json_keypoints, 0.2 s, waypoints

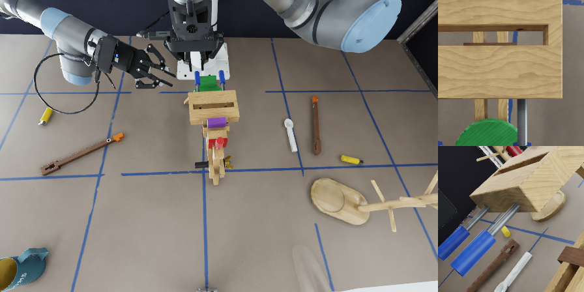R 377 -99 265, 25 89 -38, 61 -45 -66, 27. L 413 -14 350, -10 1 -99, 5 -100 -1, 28. Camera 807 5 703, -41 7 -91, 6 100 5
{"right": {"points": [347.1, -205.9, 310.1, 362.7, -88.5, 280.0, 391.1, -109.3, 249.5]}, "left": {"points": [424.9, -15.1, 469.1, 413.7, -37.9, 349.5, 411.4, 9.7, 350.1]}}

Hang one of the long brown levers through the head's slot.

{"right": {"points": [347.2, -205.9, 310.1, 362.5, -88.4, 280.0, 391.0, -109.2, 249.4]}, "left": {"points": [425.5, -14.9, 473.0, 414.5, -38.1, 353.4, 412.3, 9.3, 353.8]}}
